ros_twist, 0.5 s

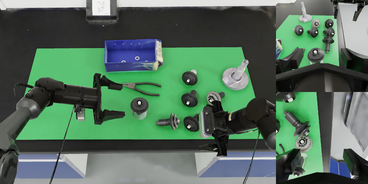R 263 -201 127, 10 46 -88, -100 4 -9, 81. L 348 63 184, 11 -89 -45, -99 -10 -4, 82. Camera -2 -5 849, 50 1 -87, 0 -100 -1

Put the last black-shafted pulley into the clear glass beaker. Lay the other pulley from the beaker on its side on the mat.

right_twist: {linear: {x: -0.001, y: 0.000, z: 0.001}, angular: {x: 0.00, y: -0.01, z: 0.00}}
right_gripper: {position: 0.082}
left_twist: {linear: {x: -0.001, y: 0.000, z: 0.001}, angular: {x: 0.00, y: -0.01, z: 0.00}}
left_gripper: {position: 0.082}
